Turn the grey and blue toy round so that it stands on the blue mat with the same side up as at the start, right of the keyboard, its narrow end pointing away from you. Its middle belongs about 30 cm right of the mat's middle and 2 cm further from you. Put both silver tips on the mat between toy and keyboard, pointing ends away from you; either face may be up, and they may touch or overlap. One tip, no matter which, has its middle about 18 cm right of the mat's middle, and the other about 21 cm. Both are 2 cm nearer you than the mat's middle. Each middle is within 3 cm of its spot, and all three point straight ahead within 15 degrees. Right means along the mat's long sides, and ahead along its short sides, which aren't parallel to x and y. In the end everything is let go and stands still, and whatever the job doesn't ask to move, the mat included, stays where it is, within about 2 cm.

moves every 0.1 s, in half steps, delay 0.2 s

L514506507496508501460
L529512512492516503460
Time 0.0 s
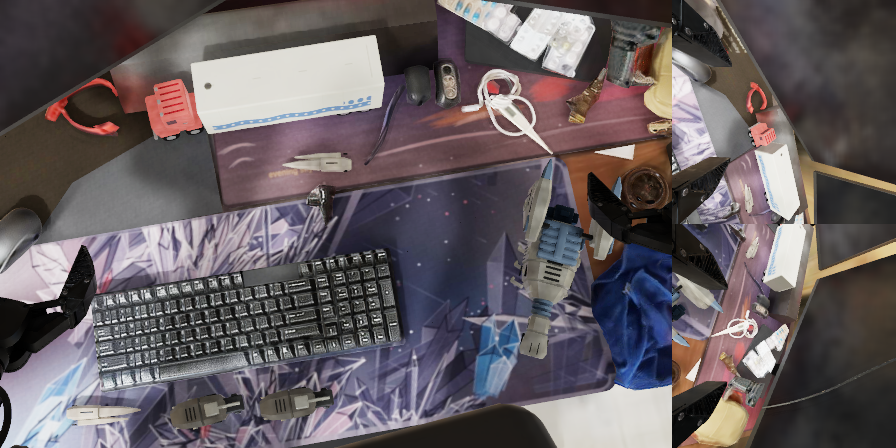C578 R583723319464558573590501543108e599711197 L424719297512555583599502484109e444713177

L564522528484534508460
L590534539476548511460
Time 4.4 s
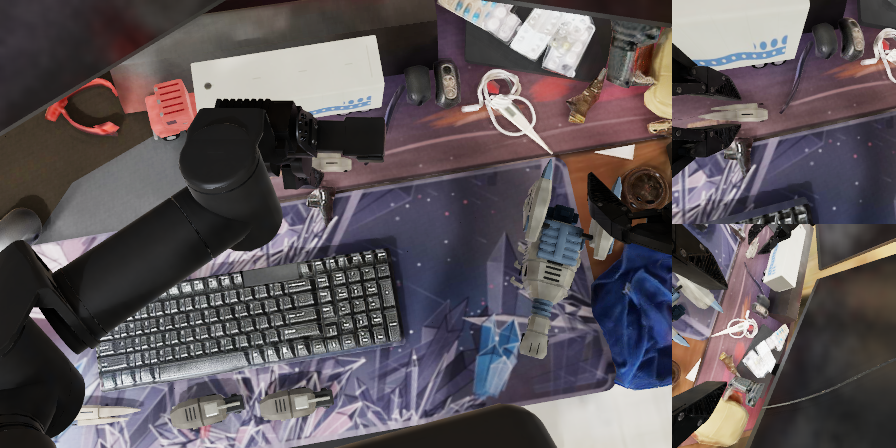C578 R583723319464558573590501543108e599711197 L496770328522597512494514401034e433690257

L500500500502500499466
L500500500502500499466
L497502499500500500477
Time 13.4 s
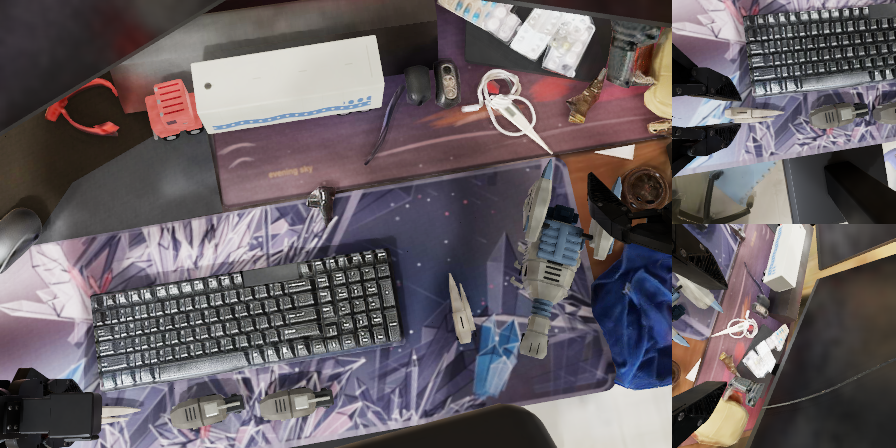C578 R583723319464558573590501543108e599711197 L422764247520598500501500400034e388640191

L503512498
L503512498500502500500
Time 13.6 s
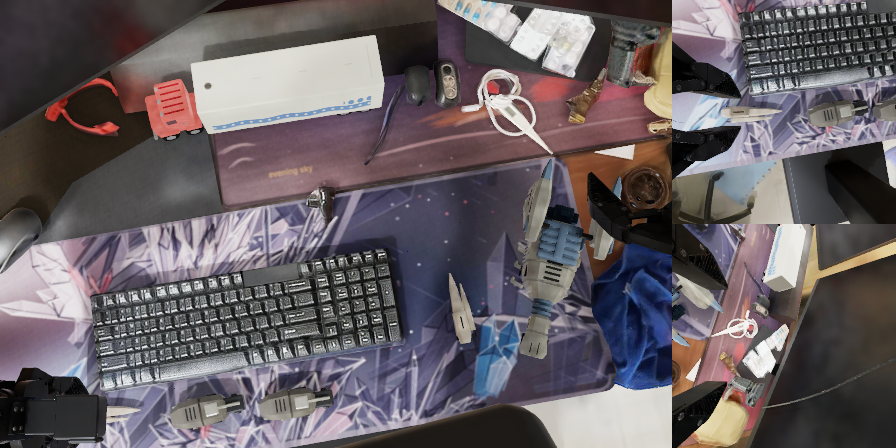C578 R583723319464558573590501543108e599711197 L423765247520598500499500400039e388641191

L502508499
L502508499
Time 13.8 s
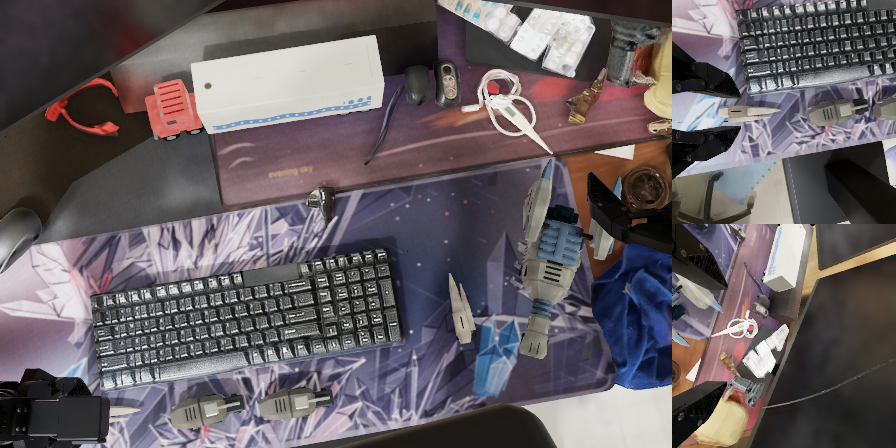C578 R583723319464558573590501543108e599711197 L424766247521598499499500400039e388642191

L500510500
L500512500
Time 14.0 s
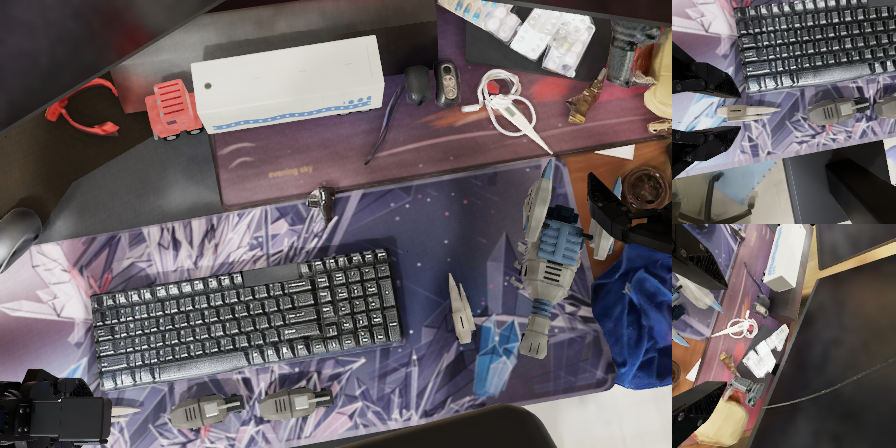C578 R583723319464558573590501543108e599711197 L424767246520598499498500400039e387643192

L501512502
L501514502
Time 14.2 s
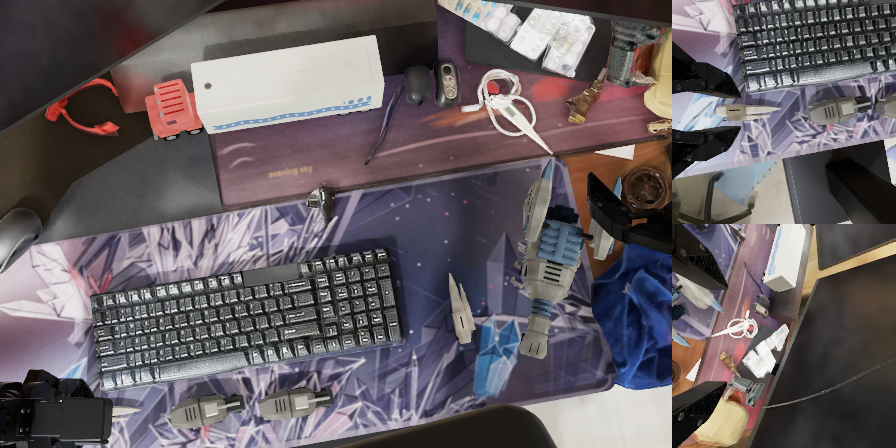C578 R583723319464558573590501543108e599711197 L424768246520598499498499400039e387643192

L500514500
L500512500
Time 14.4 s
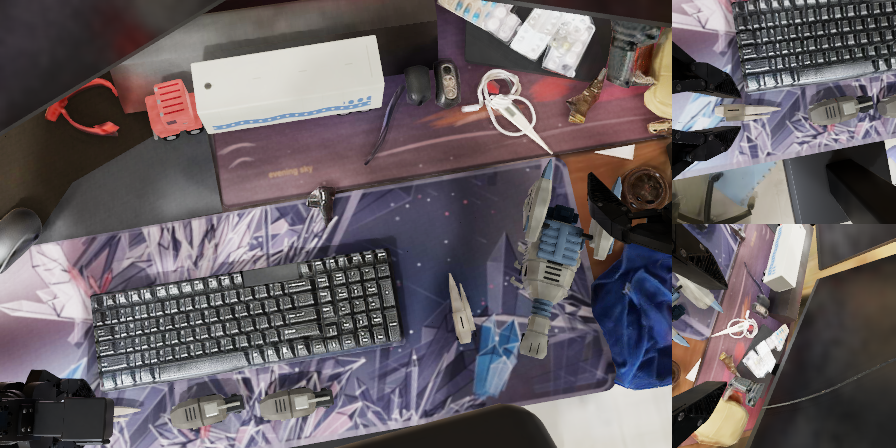C578 R583723319464558573590501543108e599711197 L424769246521598499498500400039e387644192

L500512500
L498510501
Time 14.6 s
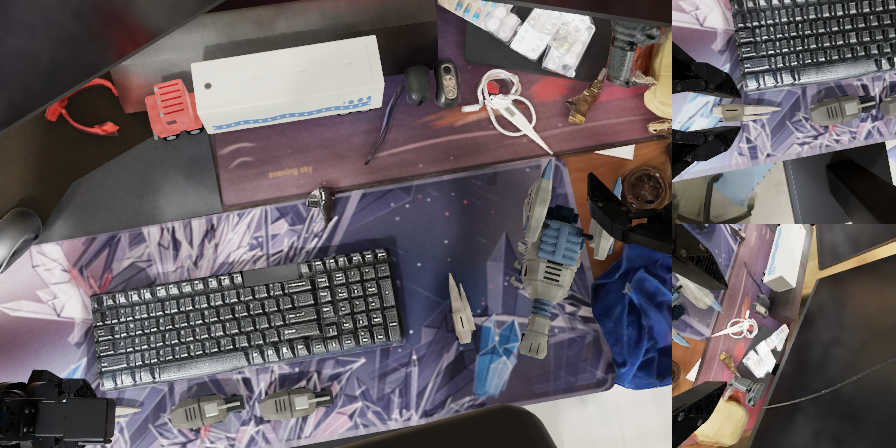C578 R583723319464558573590501543108e599711197 L424771246521598499498500400039e387645193

L498506501
hold
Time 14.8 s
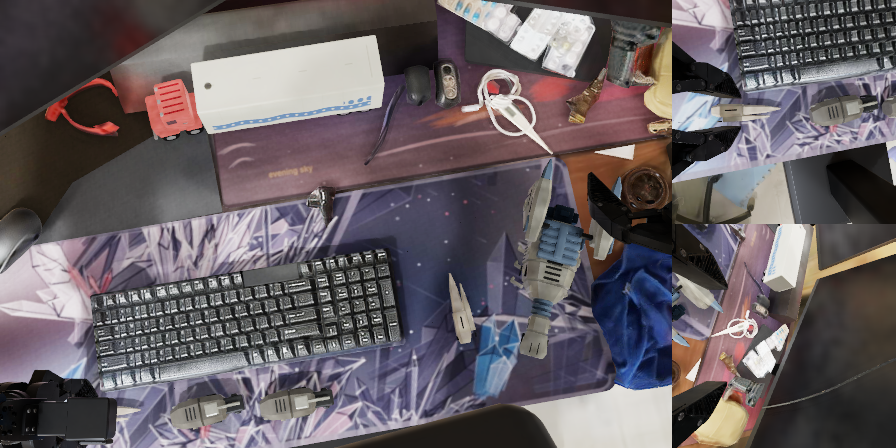C578 R583723319464558573590501543108e599711197 L424772246520598499498499400039e387646193

hold
hold
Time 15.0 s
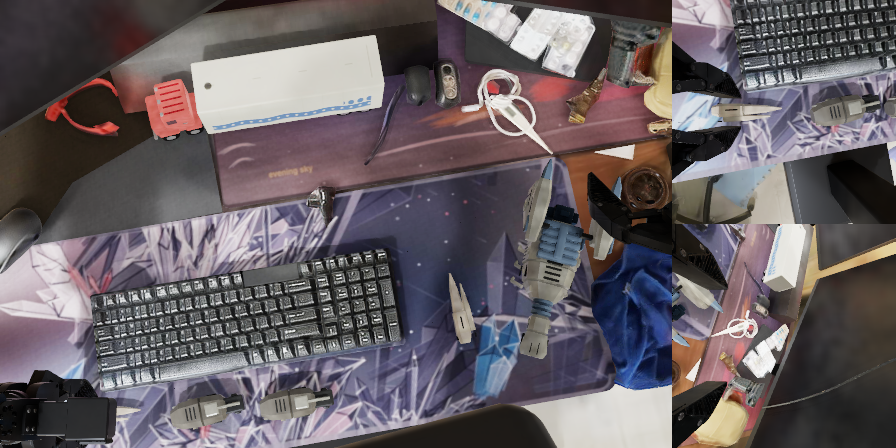C578 R583723319464558573590501543108e599711197 L424772246520598499498499400039e387646193

L501500502502500499460
L501500502502500499460
L499500498500500500472
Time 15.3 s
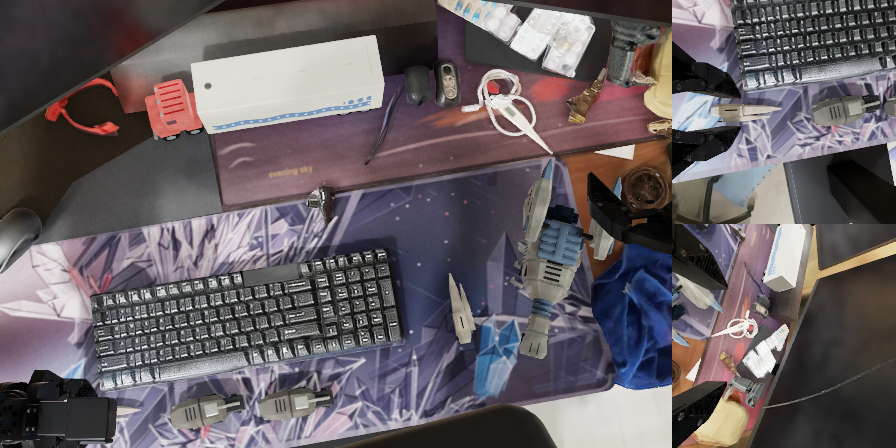C578 R583723319464558573590501543108e599711197 L424772247521598499498500400034e387646193

L496500498499500503479
L497500499501500502479
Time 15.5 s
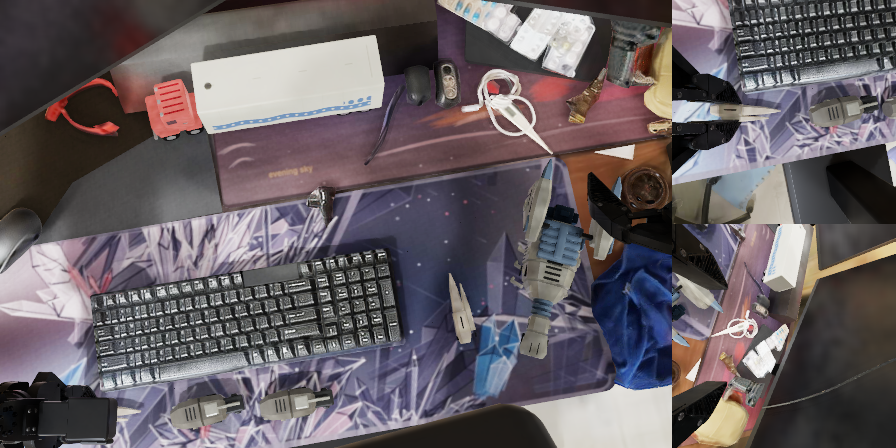C578 R583723319464558573590501543108e599711197 L424772247521598500498500400022e387646193

L499500498500500500479
hold
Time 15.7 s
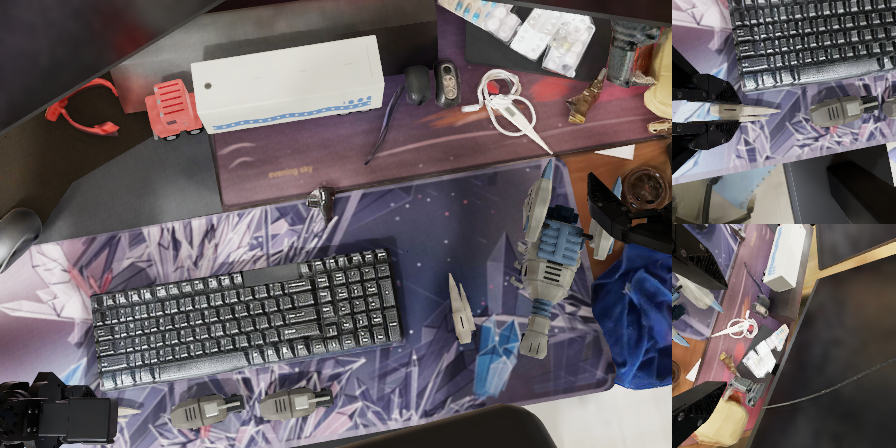C578 R583723319464558573590501543108e599711197 L424772247521598500498500400022e387646193

hold
L496482498
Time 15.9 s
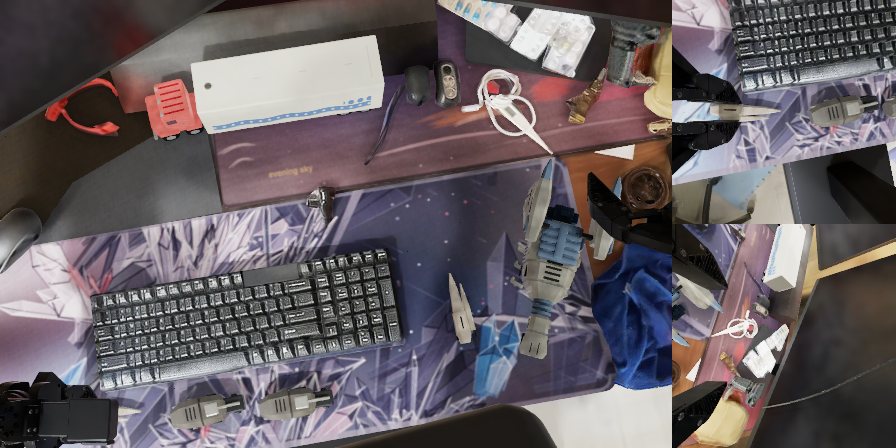C578 R583723319464558573590501543108e599711197 L424772247521598500498501400022e387646193

L496464498
L505426504500496500490
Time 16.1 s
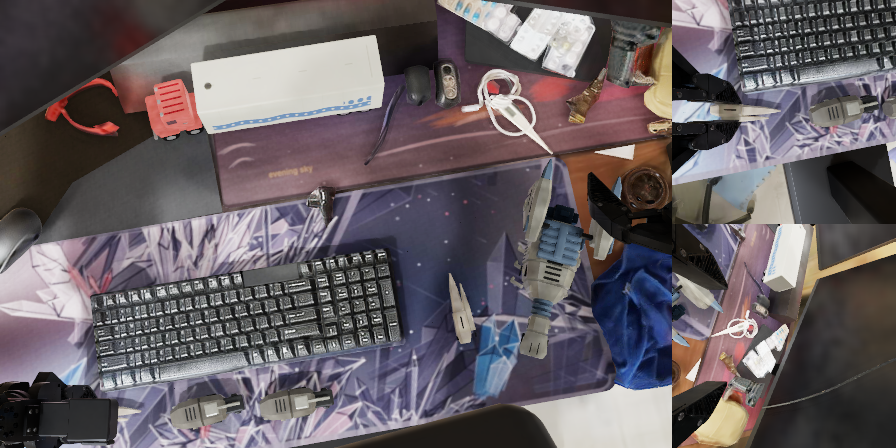C578 R583723319464558573590501543108e599711197 L424772246521598500498500400022e387645193

L514396507500494500490
L543410517501480502490
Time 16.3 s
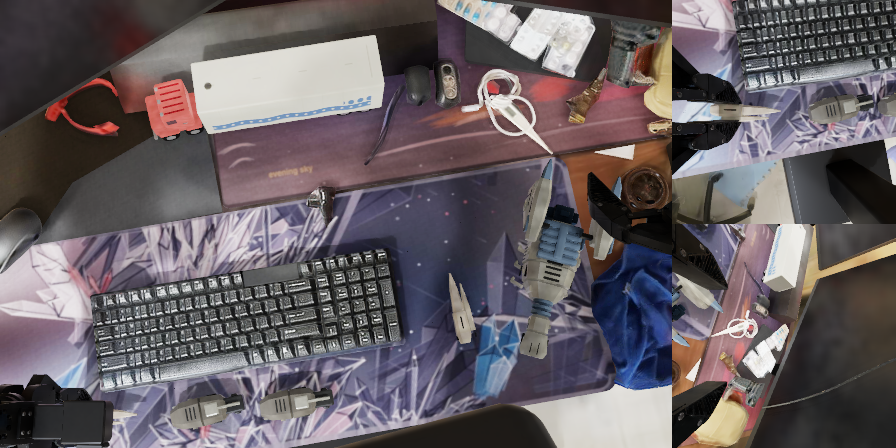C578 R583723319464558573590501543108e599711197 L424767246521598499499500400022e388642191

L571436525503468501490
L590464524504468499490
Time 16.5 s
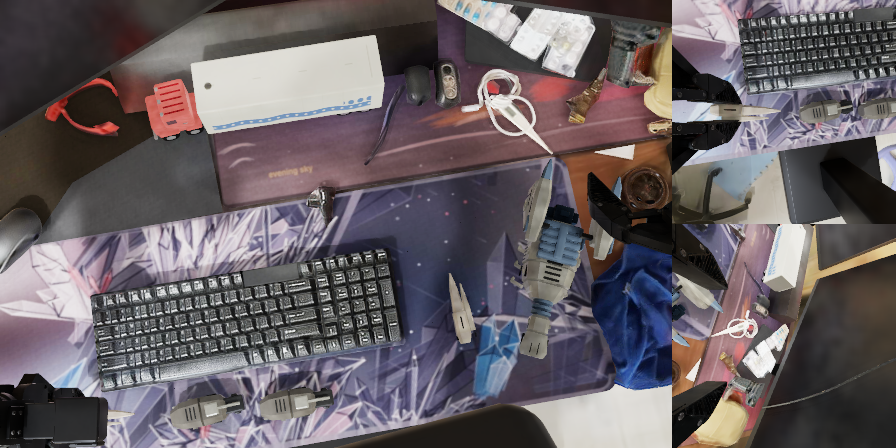C578 R583723319464558573590501543108e599711197 L426757246520598500504499400022e388636189

L587484527504468499490
L582492523502472499490
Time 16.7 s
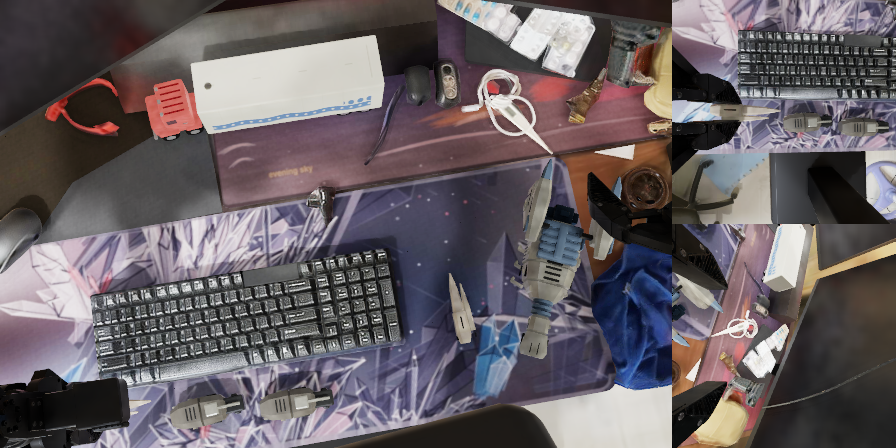C578 R583723319464558573590501543108e599711197 L434752248520598503518499402022e388637189

L570492523502474499490
L561492524504478499490
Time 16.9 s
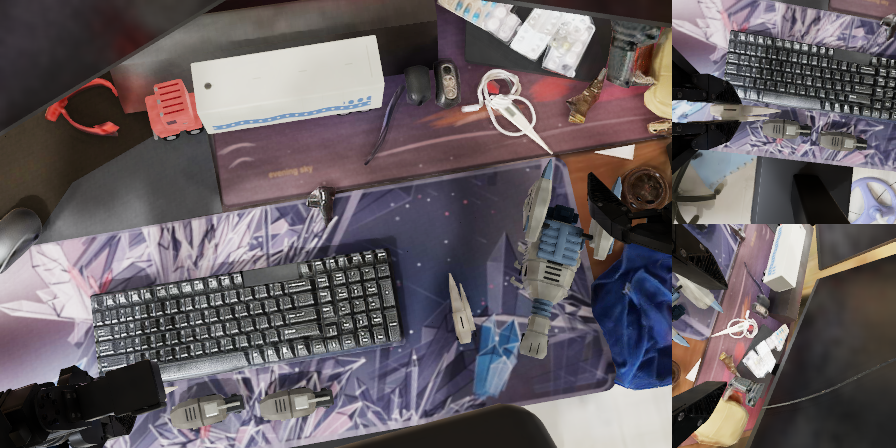C578 R583723319464558573590501543108e599711197 L442752249519598505530499405022e387644194

L550492525506482501490
L546494522504482499490
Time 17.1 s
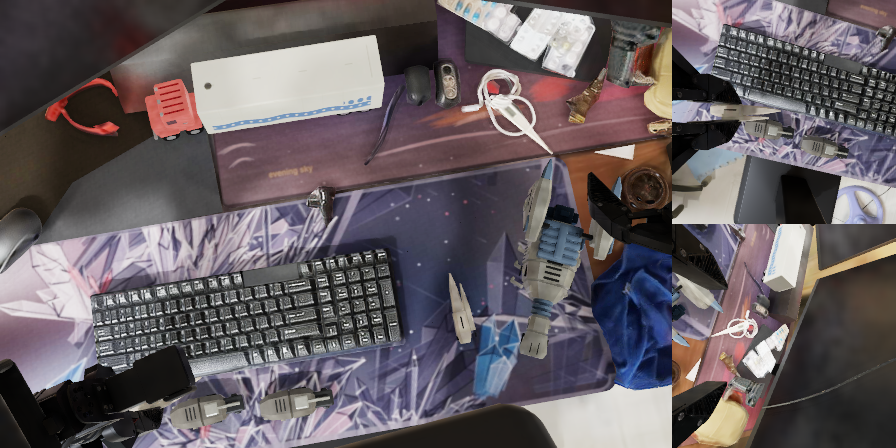C578 R583723319464558573590501543108e599711197 L449751250519598507540499408022e387651200

L541494523503482501490
L542496520501480502490
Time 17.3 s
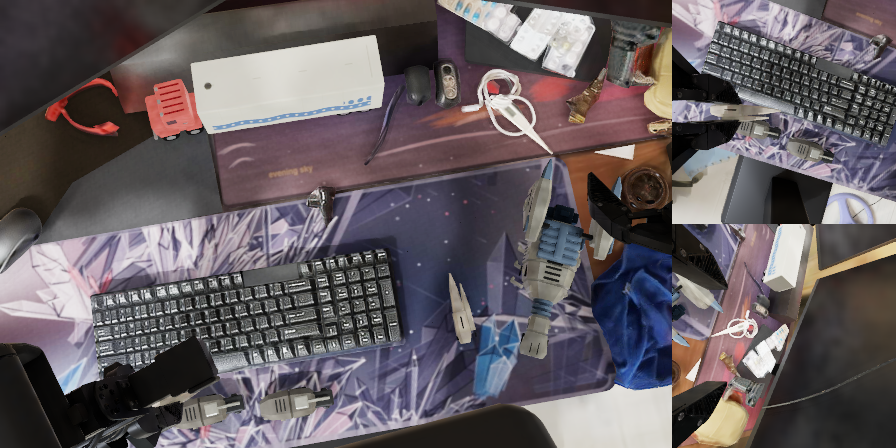C578 R583723319464558573590501543108e599711197 L454751252518598509546500411022e388656206

L545498518502480499490
L546500515501480497490
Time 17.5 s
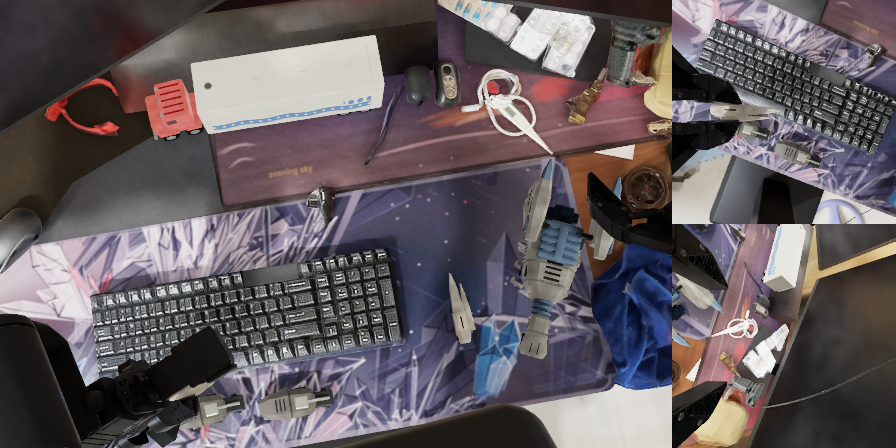C578 R583723319464558573590501543108e599711197 L459750253517598511553500415021e389661212

L549500513500478500490
L562502514500474500490
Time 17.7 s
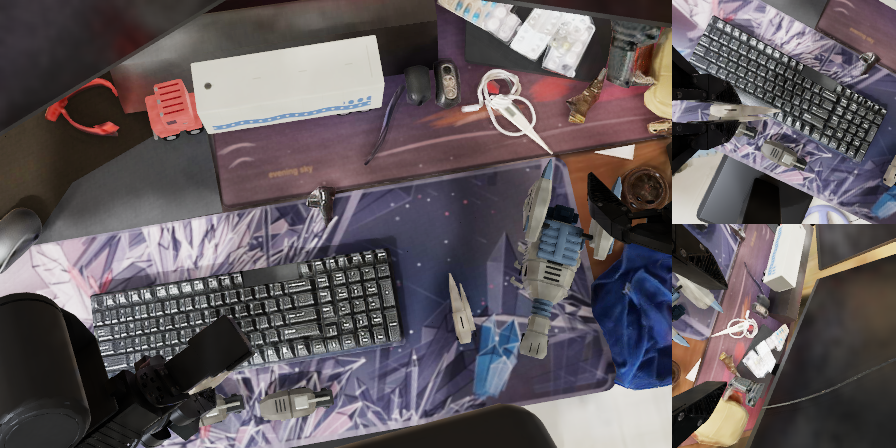C578 R583723319464558573590501543108e599711197 L463750255516598513559501419022e391667217

L571502518499470498490
L591500519499460498490
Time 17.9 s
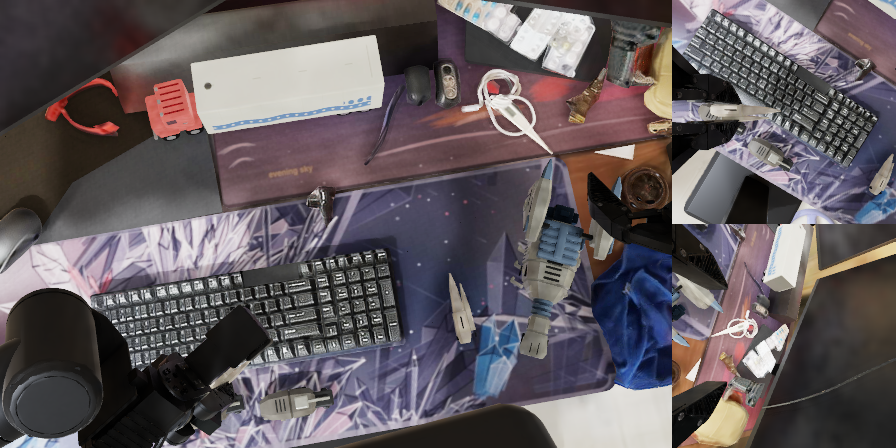C578 R583723319464558573590501543108e599711197 L469750257515598514566501425022e393671221

L608500522500452500490
L607502513497456499490
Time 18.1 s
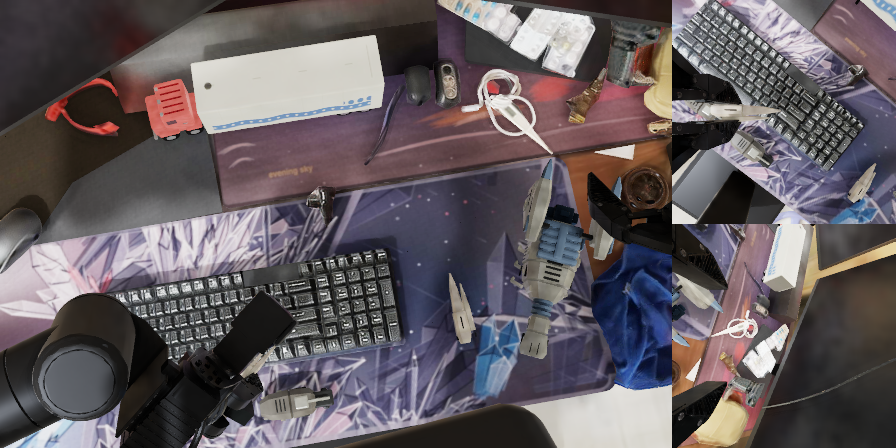C578 R583723319464558573590501543108e599711197 L477750259513598517576501435022e398677226

L598502510496462498490
L586500511499466498490e554484596
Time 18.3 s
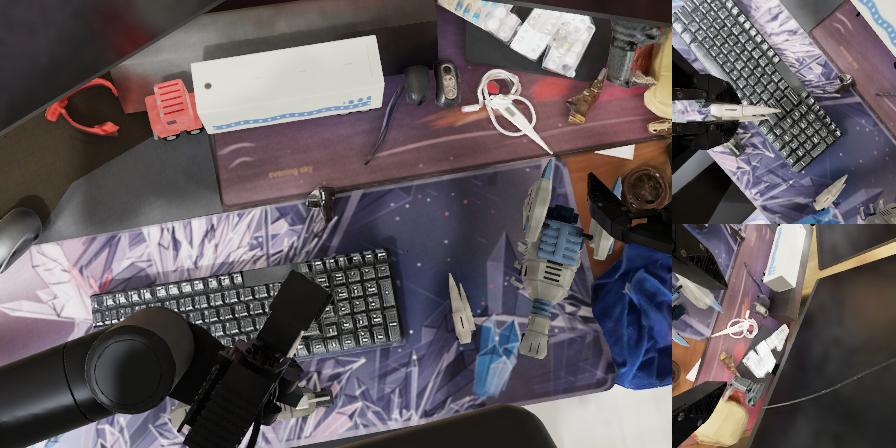C578 R583723319464558573590501543108e599711197 L488750262509598519587502450022e404684233

L571498518503470501490e555458610
L567498518502472503490
